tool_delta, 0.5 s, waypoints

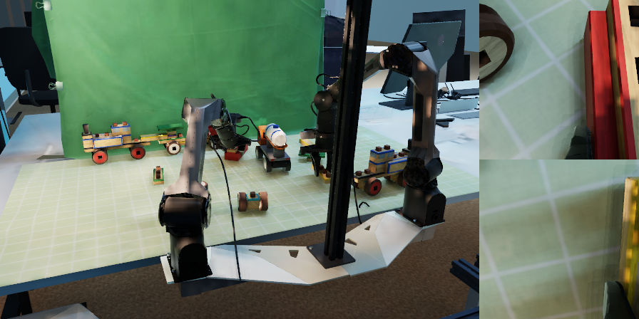R 255 463 1101, 1 100 -2, 99 0 15, 31. L -17 472 1319, 21 71 68, 96 0 -29, 52. Camera 499, 0 36 93, 100 0 0

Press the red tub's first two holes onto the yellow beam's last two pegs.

R503500515501502501488 L500500500500500501488
